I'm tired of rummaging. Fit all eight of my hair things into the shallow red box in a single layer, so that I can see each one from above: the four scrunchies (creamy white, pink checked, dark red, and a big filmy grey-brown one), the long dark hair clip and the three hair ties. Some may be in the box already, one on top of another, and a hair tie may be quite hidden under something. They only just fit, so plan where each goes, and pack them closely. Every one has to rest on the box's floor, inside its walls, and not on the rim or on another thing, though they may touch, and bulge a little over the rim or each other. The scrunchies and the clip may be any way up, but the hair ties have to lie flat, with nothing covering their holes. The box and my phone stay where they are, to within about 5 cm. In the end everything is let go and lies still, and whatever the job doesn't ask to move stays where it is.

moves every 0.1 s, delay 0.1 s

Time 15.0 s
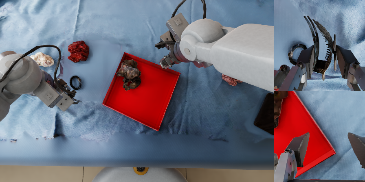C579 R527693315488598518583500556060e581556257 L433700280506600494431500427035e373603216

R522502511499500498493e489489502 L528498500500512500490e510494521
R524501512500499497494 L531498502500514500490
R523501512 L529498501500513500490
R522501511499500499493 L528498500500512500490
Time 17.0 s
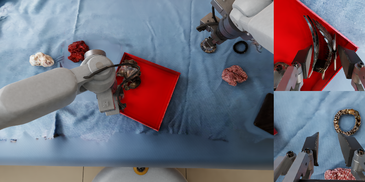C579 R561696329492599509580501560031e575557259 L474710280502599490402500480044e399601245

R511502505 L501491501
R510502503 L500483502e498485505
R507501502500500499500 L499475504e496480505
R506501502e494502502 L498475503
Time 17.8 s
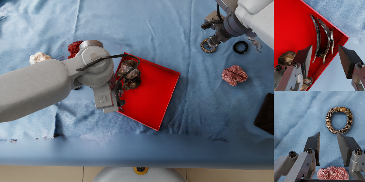C579 R565696331493599509580500560028e573558260 L474698281502599490402500481044e397594247

R502502500 L499491501
R501501500 L500493499
L500493500
L499492500e500487503
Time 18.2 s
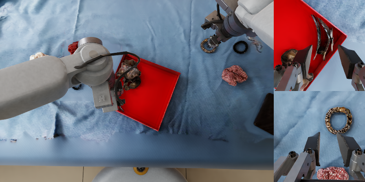C579 R565696331493599509580500560028e573558260 L474694281502599490402500481044e397589248

L499492501e500485504
L499494501
Re495500501 L500497499
Re495500501
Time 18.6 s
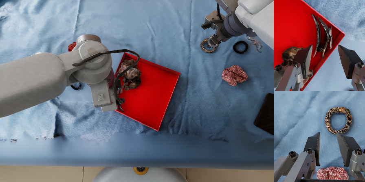C579 R565696331493599509580500560028e573558260 L474691281502599490402500481044e397585249

hold
hold
hold
R499505502500499500500
R499511502
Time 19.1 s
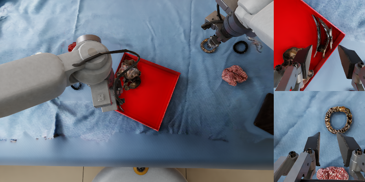C579 R565697331493599509580500560028e571559260 L474691281502599490402500481044e397585249

R499523502499499500500
R498531503499498500500
R497531504
R498528504
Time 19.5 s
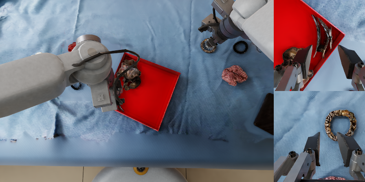C579 R565705332493599508579500562028e569567261 L474691281502599490402500481044e397585249

R498522503
R498517502
R498509501500500500472
R499503500500500500472e504504499
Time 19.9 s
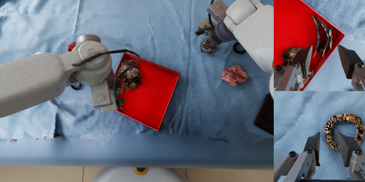C579 R564713333493599508579500562028e567576261 L474691281502599490402500481044e397585249

R499501499500500500482e504501499
R498502499
R498502497
R498502497
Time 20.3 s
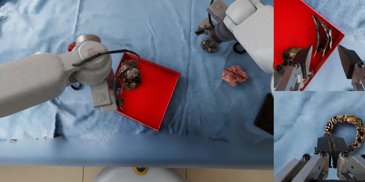C579 R564713334494599509579500562005e568577261 L474691281502599490402500481044e397585249

R499493498
R500483499
R501476502
R502476501
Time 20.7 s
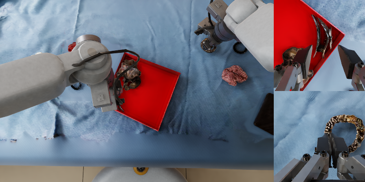C579 R564709333493599508579500562005e569573261 L474691281502599490402500481044e397585249

R501487499
R501496499
hold
hold
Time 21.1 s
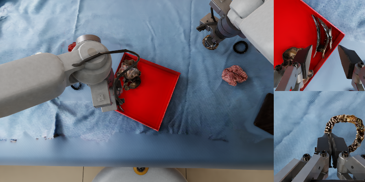C579 R564705334493599509579500562005e570568261 L474691281502599490402500481044e396585248

hold
R495500494 L493501503
R489500490 L486502506501501499500
R477499483 L481503509
R470498479 L480502508502501499500
R468498478 L483502508
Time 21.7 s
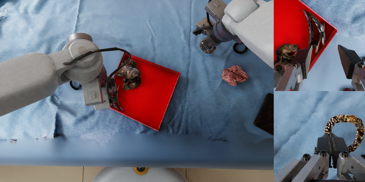C579 R559705329494599509579499561005e570564261 L468692283503600491402501482044e393584246

R469499478 L483502507501501499494e491494494
R469499478 L483502508501502499494e492494494
R467499476e502490499 L479502509502502499495
R467498476e503492498 L481502508
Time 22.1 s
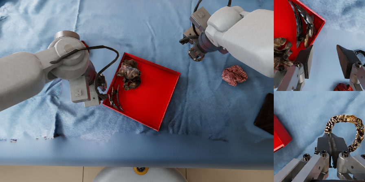C579 R548705321494599509579499561005e568559261 L460692286504600493401503484040e389583243

R467498475 L481502507501501499500
R467498476 L482502509
R467498476 L481502509502501499494
R468498476 L481502509502501499494
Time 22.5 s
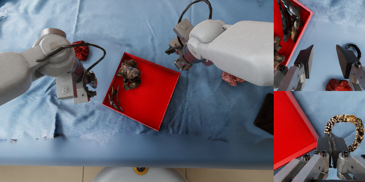C579 R536705312494599509579499561005e568556261 L453693289505600494401504486038e385582240

R468498477e500499500 L481502507501501499500
R467498477e502502500 L483503507501501499500
R467499475 L482503507501501499500
R468500473 L482503507501501499500
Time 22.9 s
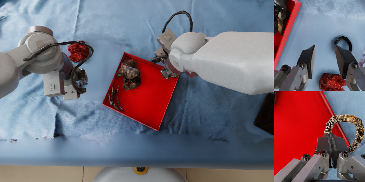C579 R525704305494599509579499561004e567555261 L446694292506600496401505487033e382582237

R467500474 L482503507502501499495e495493496
R467499476e498507501 L483502506502501499495e496491497
R468499476e501510501 L483501506
R468500474 L484502507501501499500
